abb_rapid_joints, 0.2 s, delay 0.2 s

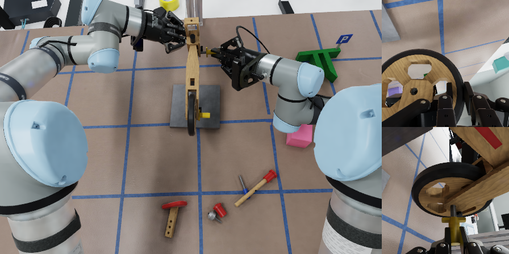R joints 88 -47 105 -208 -43 -94, 719 -68 160, 62 71 -33, 45 2 89, 14. L joints -91 -135 -74 -44 34 -92, 775 9 169, 14 -83 -54, 97 1 24, 18. Camera 179 -17 801, 41 4 -91, -2 -100 -6
T_ROB_R: MoveAbsJ [87.9,-47.5,104.8,-207.8,-42.5,-94.1], vmax, fine, tool0;
T_ROB_R: g_MoveTo 13.7;
T_ROB_L: MoveAbsJ [-90.6,-135.0,-74.2,-44.0,33.9,-92.4], vmax, fine, tool0;
T_ROB_L: g_MoveTo 17.7;

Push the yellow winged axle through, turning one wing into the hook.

T_ROB_R: MoveAbsJ [88.9,-47.2,104.3,-208.1,-43.3,-93.6], vmax, fine, tool0;
T_ROB_R: g_MoveTo 0.5;
T_ROB_L: MoveAbsJ [-90.6,-135.1,-74.3,-44.0,33.8,-92.4], vmax, fine, tool0;
T_ROB_L: g_MoveTo 0.4;
